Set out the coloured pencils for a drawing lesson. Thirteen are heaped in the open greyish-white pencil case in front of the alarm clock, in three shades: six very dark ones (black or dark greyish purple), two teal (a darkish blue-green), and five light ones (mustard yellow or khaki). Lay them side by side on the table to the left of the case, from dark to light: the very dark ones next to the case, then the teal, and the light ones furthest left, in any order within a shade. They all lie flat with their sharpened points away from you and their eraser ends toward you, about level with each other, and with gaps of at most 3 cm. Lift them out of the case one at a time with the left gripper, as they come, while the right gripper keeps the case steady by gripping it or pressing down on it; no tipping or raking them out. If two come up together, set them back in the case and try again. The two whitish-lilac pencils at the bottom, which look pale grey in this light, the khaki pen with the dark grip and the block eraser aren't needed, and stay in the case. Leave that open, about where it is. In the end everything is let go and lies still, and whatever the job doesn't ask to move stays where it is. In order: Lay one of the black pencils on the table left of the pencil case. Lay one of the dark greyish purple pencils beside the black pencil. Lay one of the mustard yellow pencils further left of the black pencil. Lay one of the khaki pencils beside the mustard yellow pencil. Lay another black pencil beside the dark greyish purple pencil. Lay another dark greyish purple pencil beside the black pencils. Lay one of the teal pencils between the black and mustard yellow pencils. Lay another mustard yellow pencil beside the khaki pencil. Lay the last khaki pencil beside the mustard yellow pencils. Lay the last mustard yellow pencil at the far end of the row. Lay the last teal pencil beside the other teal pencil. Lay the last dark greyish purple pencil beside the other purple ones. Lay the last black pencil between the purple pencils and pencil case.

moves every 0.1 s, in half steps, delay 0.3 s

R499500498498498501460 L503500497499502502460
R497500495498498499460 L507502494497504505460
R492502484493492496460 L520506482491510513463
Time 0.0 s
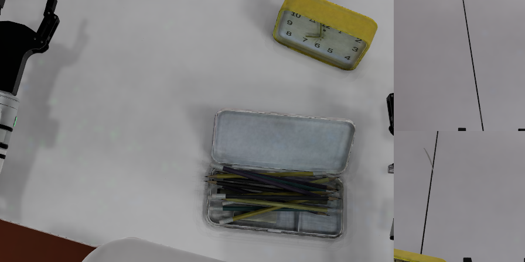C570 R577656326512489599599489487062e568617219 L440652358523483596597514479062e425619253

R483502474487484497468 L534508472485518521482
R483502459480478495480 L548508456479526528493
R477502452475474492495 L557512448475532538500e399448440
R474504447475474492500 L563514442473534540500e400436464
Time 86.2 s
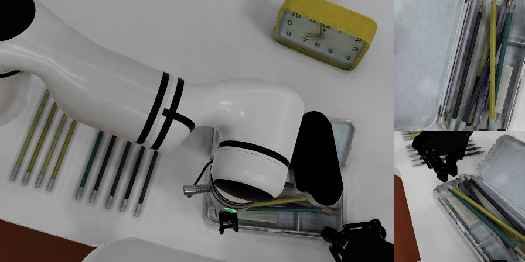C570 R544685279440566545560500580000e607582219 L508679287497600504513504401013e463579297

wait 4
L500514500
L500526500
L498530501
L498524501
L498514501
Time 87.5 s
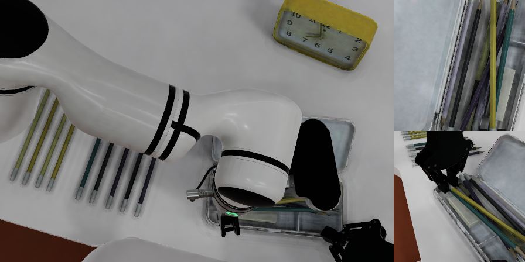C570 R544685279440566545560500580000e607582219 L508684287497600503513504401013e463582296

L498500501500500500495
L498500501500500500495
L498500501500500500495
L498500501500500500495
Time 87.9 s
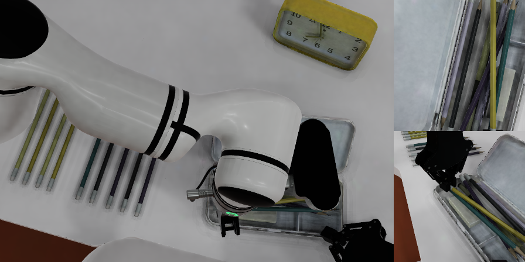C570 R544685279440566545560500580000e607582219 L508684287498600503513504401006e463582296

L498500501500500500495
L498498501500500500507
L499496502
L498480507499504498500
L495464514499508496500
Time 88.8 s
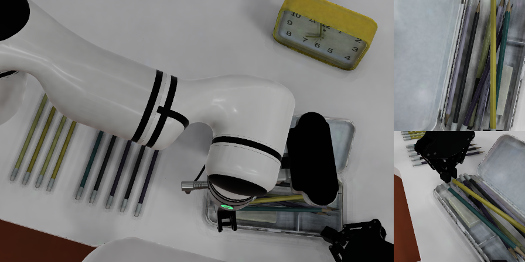C570 R544685279440566545560500580000e607582219 L508680289501600502506502400006e459579298

L483472554495522483500
L488486534497506490500
L499494511
L498498507
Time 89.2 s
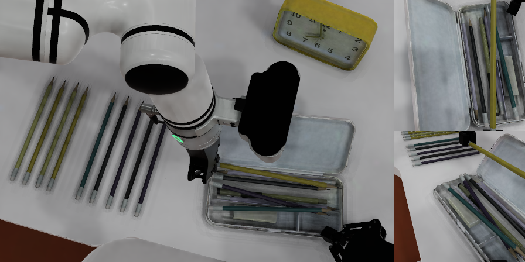C570 R544685279440566545560500580000e607582219 L504670302516599496475500403006e440572303

hold
hold
hold
hold
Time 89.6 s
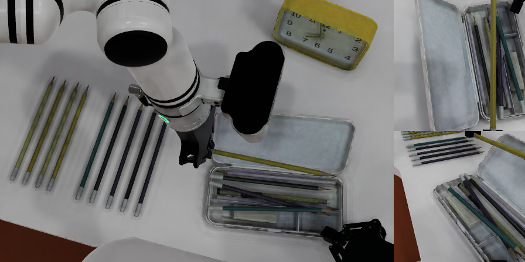C570 R544685279440566545560500580000e607582219 L503669305519598494473499404006e435572303

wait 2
L494500500501494502500
L487500499501490502500
L450504499499470504500
L419506499496448507500
L380514499496436509500
L359520498496432509500
L343530494495430512500
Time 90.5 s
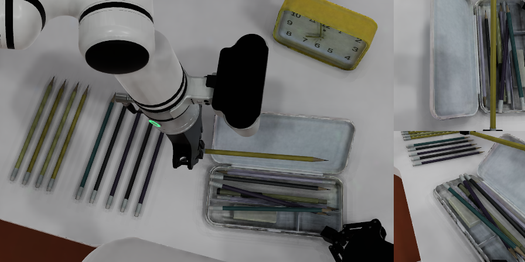C570 R544685279440566545560500580000e607582219 L494669304518598497497497400006e428571301

L345534493495430512500
L345538493494430510500
L343538494494428510500
L347538493495426512500
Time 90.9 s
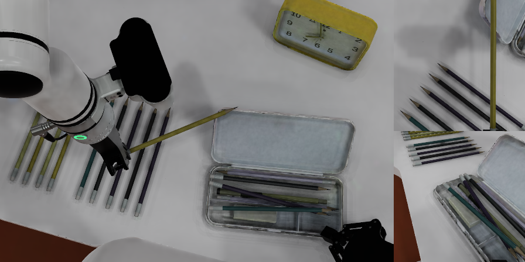C570 R544685279440566545560500580000e607582219 L466674304512599501547496412006e409570294

L352538495495426512500
L382538498496436509500
L404536498496444507500
L450530499497466505500
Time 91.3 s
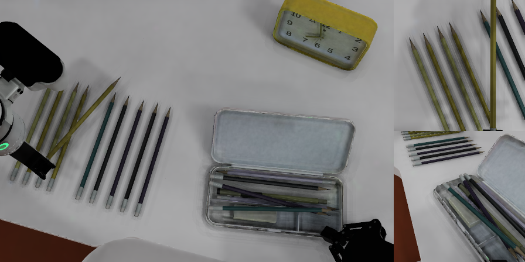C570 R544685279440566545560500580000e607582219 L439681303505600501582497443006e396569284

L475526500499484502500
L499518498
L497510497
L500506500
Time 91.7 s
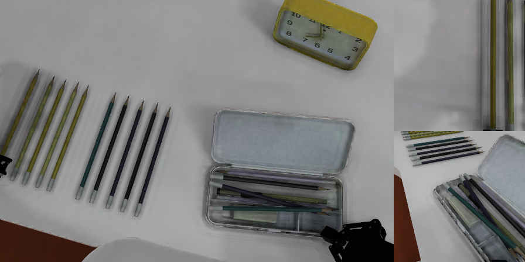C570 R544685279440566545560500580000e607582219 L423688303500600500596500473006e391571278

L498506501
L499504498501500502514
L499500498501500502508
hold
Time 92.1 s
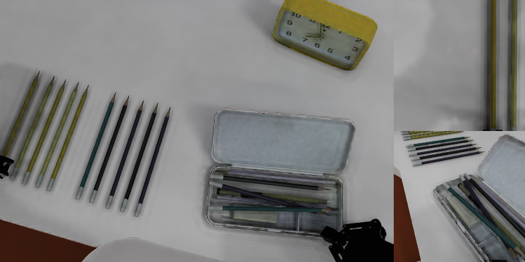C570 R544685279440566545560500580000e607582219 L423689302500600500596500474006e391572278

hold
hold
hold
hold
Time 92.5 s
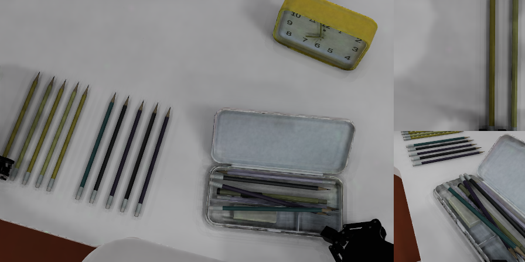C570 R544685279440566545560500580000e607582219 L423689302500600500596500474014e391572278

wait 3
L500496500
L502492499
L514478498500508500500
L527464499501516498500
L565460495501530498500
L594464488501542498500
L630480482501550496500
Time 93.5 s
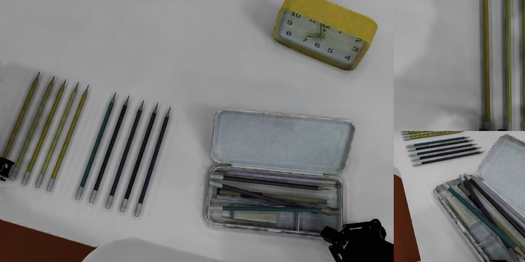C570 R544685279440566545560500580000e607582219 L426685301500600500595500468014e393571280

L638492476501550498500
L649498475501552498500
L647500476499552498500
L645500476499552498500
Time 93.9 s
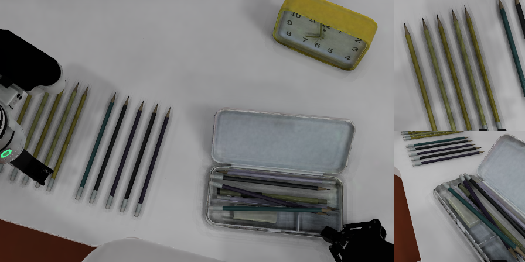C570 R544685279440566545560500580000e607582219 L448681299501600501580500440014e403573289

L643500477501550498500
L644500475501550498500
L642502475499550498500
L642502475499550498500
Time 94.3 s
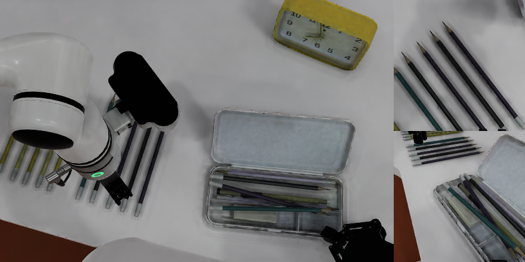C570 R544685279440566545560500580000e607582219 L477680294503600501553499415014e426579298

L643500477501548498500
L621500481501544498500
L599502484501540498500
L560502491499524498500
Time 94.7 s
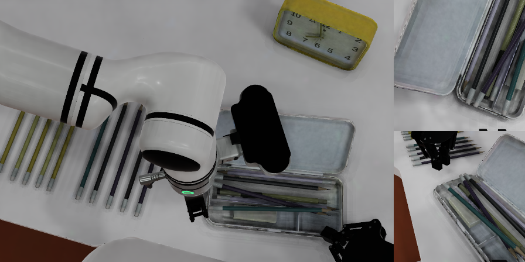C570 R544685279440566545560500580000e607582219 L505680290504600500517500402014e451581299

L533502493499510498500
L510502499
L506500498
hold
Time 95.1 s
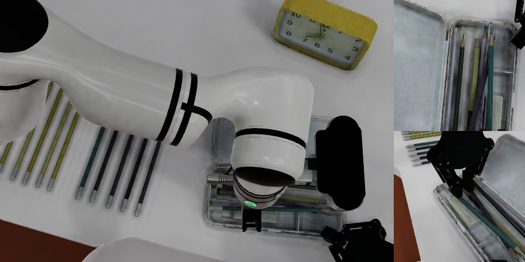C570 R544685279440566545560500580000e607582219 L518681288505600500497500400014e465581295

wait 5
L501514498
L501528498
L498532499
L498526501
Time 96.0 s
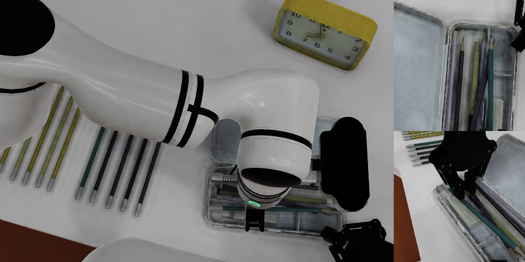C570 R544685279440566545560500580000e607582219 L519681288505600500497500400014e466581295

L498514501
L498504501
L498502501500500500495
L498502501500500500495
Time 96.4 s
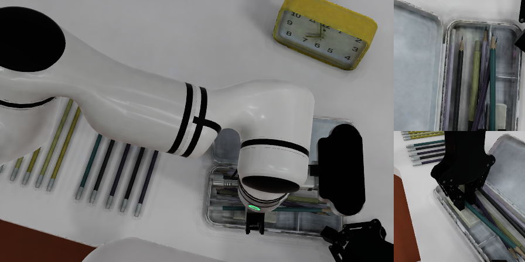C570 R544685279440566545560500580000e607582219 L520686287505600500497500400014e466584293

L498502501500500500495
L496502501500500500495
L496502501500500500495
L498500501501500502495
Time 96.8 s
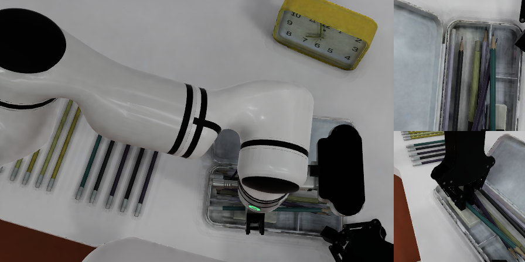C570 R544685279440566545560500580000e607582219 L520686287505600500497500400008e466584293

L498500501501500502495
L498500501500500500495
L498496501500500500507
L496494501
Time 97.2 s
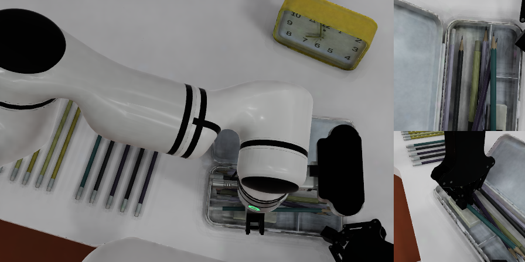C570 R544685279440566545560500580000e607582219 L520686287505600500497500400005e466584293

L492476508500502500500
L487460514499504498500e479464524
L466444542499514490500e433452543
L443436565498524486500
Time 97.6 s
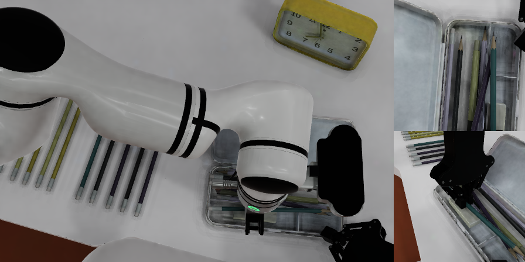C570 R544685279440566545560500580000e607582219 L519685287505600499497499400006e463582295

L426442579498524484500
L431450576497522482500
L450468552499512488500
L473482530500504494500
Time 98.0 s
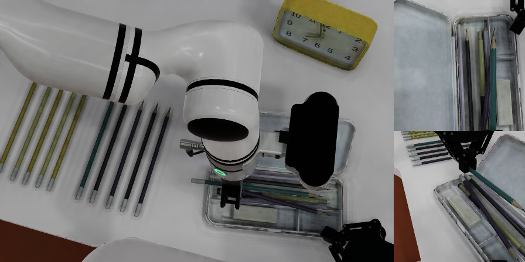C570 R544685279440566545560500580000e607582219 L510673297514599496479499402006e450575301

L491492506
L497498503
hold
hold
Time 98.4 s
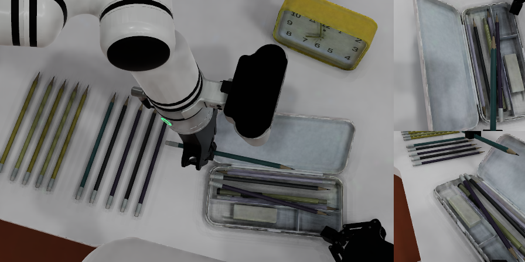C570 R544685279440566545560500580000e607582219 L503669304519598495473500404006e437571303

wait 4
L494500502499492502500
L488500501499486502500
L462502504497460505500
L436504507496438509500
L406516510497426511500
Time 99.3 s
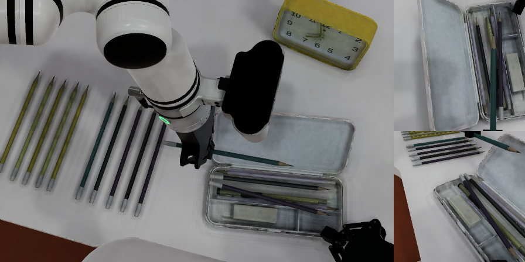C570 R544685279440566545560500580000e607582219 L502669304519598495478499402006e434571303

L390524508497418511500
L378536507495416512500
L378542507493416512500
L378548509493414512500
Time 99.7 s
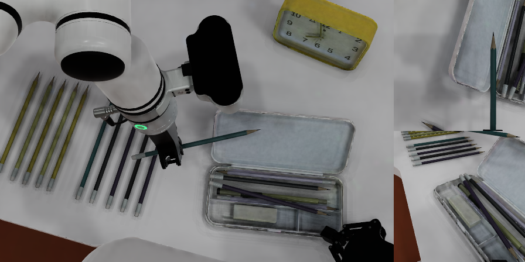C570 R544685279440566545560500580000e607582219 L489670306515599500525496403006e427571302

L382548508493414512500
L405546506495424512500
L427546507497434511500
L461538502497462505500
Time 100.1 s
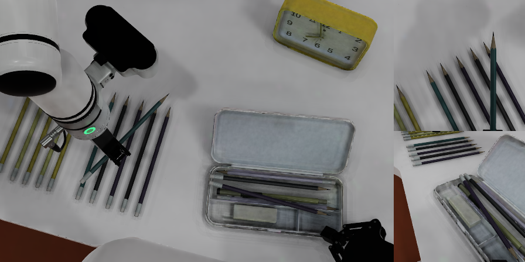C570 R544685279440566545560500580000e607582219 L466679307507600502578496438006e414574296

L482532501499484502500
L496520501
L498512499
L498506499
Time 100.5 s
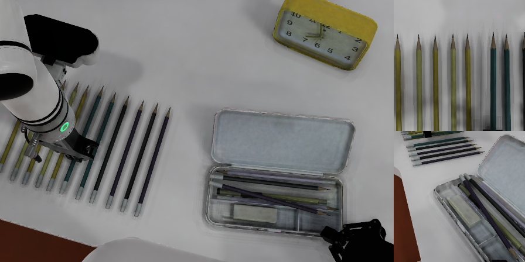C570 R544685279440566545560500580000e607582219 L453688308501600501596500473006e410579293

L498506499
L498502501500500500514
L498500501500500500508
hold
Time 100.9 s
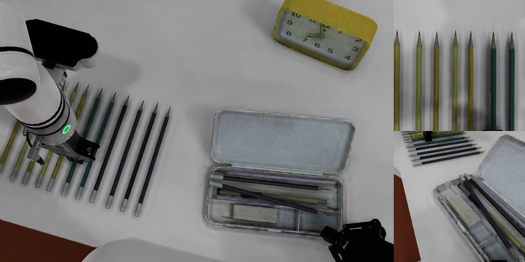C570 R544685279440566545560500580000e607582219 L453689308501600501596500473006e410580292

hold
hold
hold
hold
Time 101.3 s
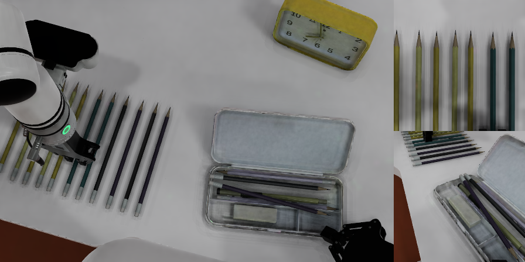C570 R544685279440566545560500580000e607582219 L453689308501600501596500473014e410580292

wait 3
L500496500
L500492500
L514476498500512500500
L528464497500526500500
L567462489500550500500
L596464481501568502500
L631478470500578500500
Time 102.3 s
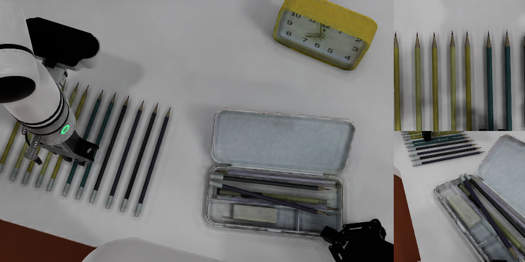C570 R544685279440566545560500580000e607582219 L455685307501600500594499465014e413579294

L640492467500580500500
L646498464498582501500
L644500466498580501500
L642502467500580500500
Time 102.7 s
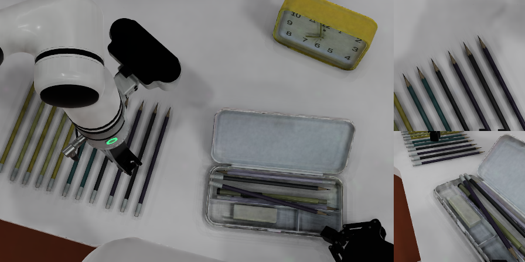C570 R544685279440566545560500580000e607582219 L478681303500600500563500422014e430577300

L640502467500578500500
L620502470500572500500
L599502476500564500500
L559504487501540502500
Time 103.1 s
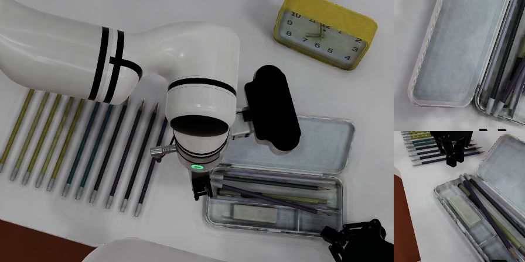C570 R544685279440566545560500580000e607582219 L506681296499600499507499400014e456579299

L531504492500520500500
L510504499500508500500
L506500498
hold
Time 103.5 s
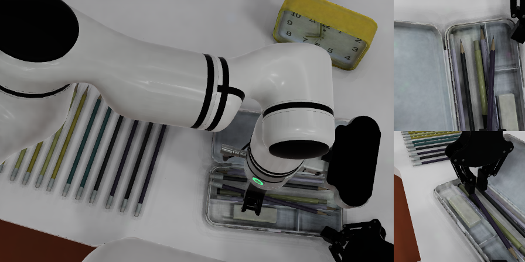C570 R544685279440566545560500580000e607582219 L519681293499600499475499403014e470579294

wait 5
L499514498
L499528498
L496530501
L496526501
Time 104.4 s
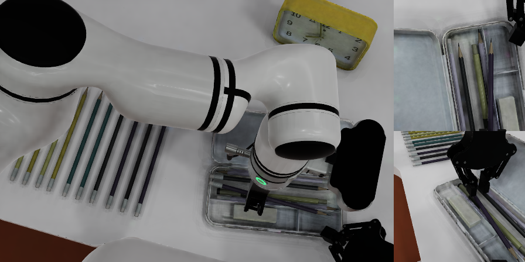C570 R544685279440566545560500580000e607582219 L520682293500600499473499404014e471580293

L499514502
L498506501
L499502502502500499495
L499502502502500499495
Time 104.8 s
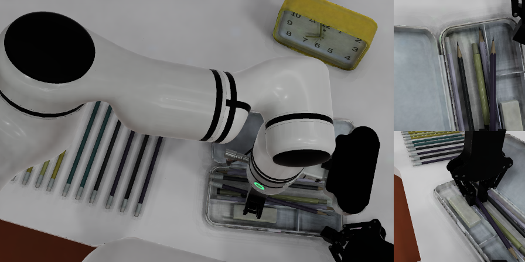C570 R544685279440566545560500580000e607582219 L520686293500600499473499404014e472582291

L499502502500500500495
L497500503500500500495
L497500503500500500495
L499500502500500500495
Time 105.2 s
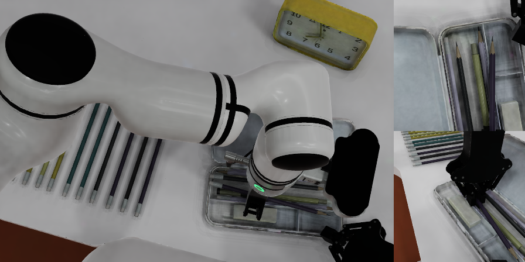C570 R544685279440566545560500580000e607582219 L520687292500600500473500404007e472582291

L499500502501500502495
L499500502501500502495
L500498500500500500507
L499494502
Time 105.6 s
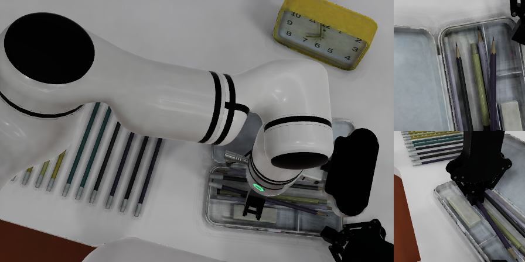C570 R544685279440566545560500580000e607582219 L520687293499600500473500404005e472582291

L491476506499500498500
L485460512499500496500
L461444531499500488500e421454552
L437434545497500480500e378448561
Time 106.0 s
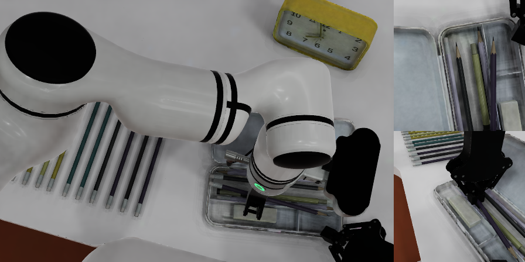C570 R544685279440566545560500580000e607582219 L520685293500600499473499404006e468580294

L422442556494498479500
L423450553494498479500
L448468537496498485500
L469484523498498492500
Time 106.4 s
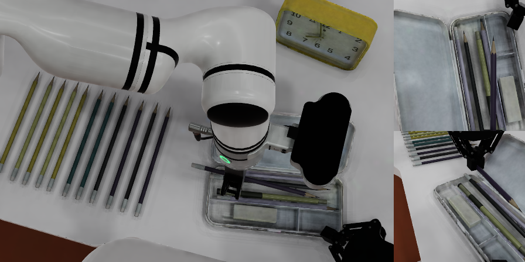C570 R544685279440566545560500580000e607582219 L510673299512599496472500404006e453573301

L491494506
L495498503
hold
hold
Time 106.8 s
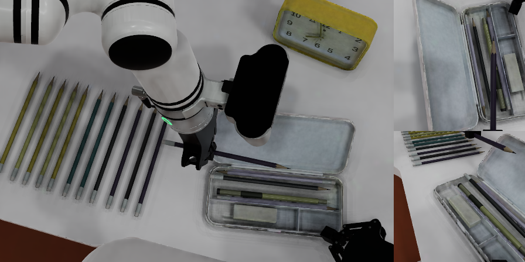C570 R544685279440566545560500580000e607582219 L503668305519598494473500404006e437570303

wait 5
L498498501500492500500
L498494501499486502500
L487490499497462505500
L481486497496438507500
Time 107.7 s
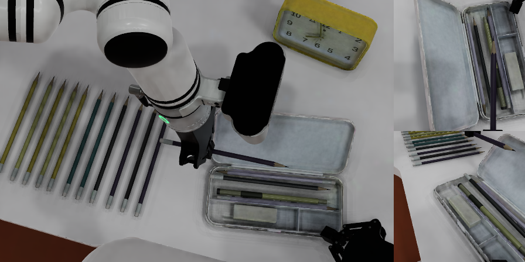C570 R544685279440566545560500580000e607582219 L503668304519598495476499403006e436570303

L469490494497426511500
L464494491497420511500
L462506489495420512500
L460516490495418512500
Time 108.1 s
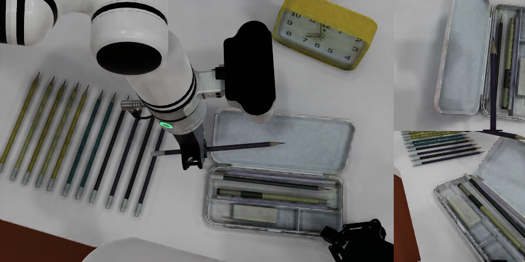C570 R544685279440566545560500580000e607582219 L499666304516599499519496402006e436569304

L460540490495416514500
L463558487493418512500
L470574487492428510500
L475582490494436510500
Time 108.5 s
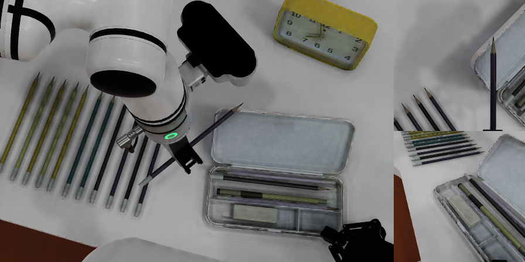C570 R544685279440566545560500580000e607582219 L492669302507600503574496433006e437571303

L485574491498462507500
L493560496499484502500
L499536498
L498520499
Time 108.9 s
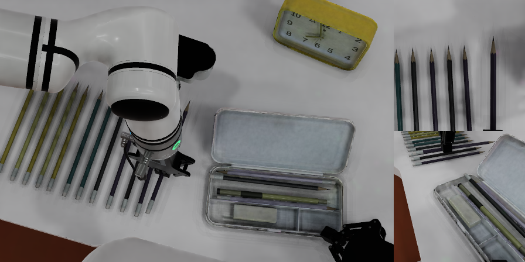C570 R544685279440566545560500580000e607582219 L486684301500600501596500471006e438580301

L499510498
L499508498
L500504500501502502514
L500500500501502502508
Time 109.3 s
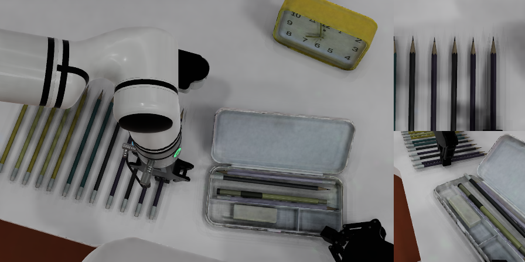C570 R544685279440566545560500580000e607582219 L486689300501600500597499474006e439584299

hold
hold
hold
hold
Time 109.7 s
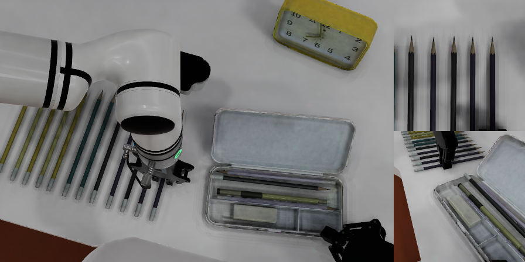C570 R544685279440566545560500580000e607582219 L487689300500600500596500473014e440584299

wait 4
L500496500
L500492500
L506476500500514500500
L513464501502526501500
L533460502505552505500
L549464497506576507500
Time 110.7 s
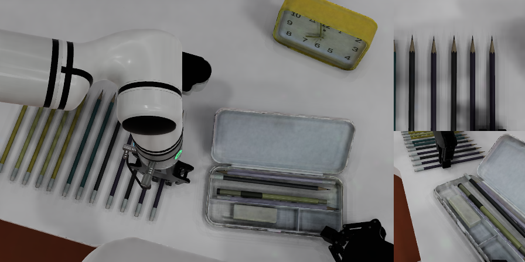C570 R544685279440566545560500580000e607582219 L486687300499600500595501469014e442582300

L567478495506584507500
L567492495506586509500
L571498494506586509500
L571500494506586509500
